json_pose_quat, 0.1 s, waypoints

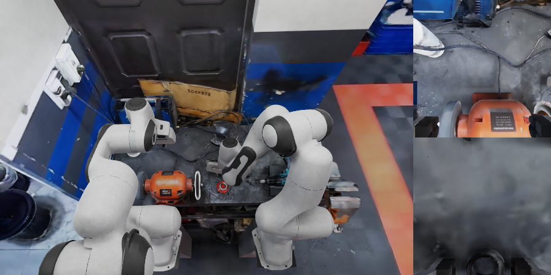R 290 -51 12, -19 5 -98, -23 -97 -1, 47. L 322 267 319, -1 2 -100, 0 -100 -2, 78. Camera -143 24 1181, 50 1 -87, -1 -100 -2
{"right": {"position": [0.290, -0.051, 0.012], "rotation": [0.016, -0.989, 0.112, 0.098], "gripper": 0.047}, "left": {"position": [0.322, 0.267, 0.319], "rotation": [0.009, -1.000, 0.001, 0.004], "gripper": 0.078}}

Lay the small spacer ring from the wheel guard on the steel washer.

{"right": {"position": [0.289, -0.054, 0.017], "rotation": [0.008, -0.990, 0.121, 0.077], "gripper": 0.046}}
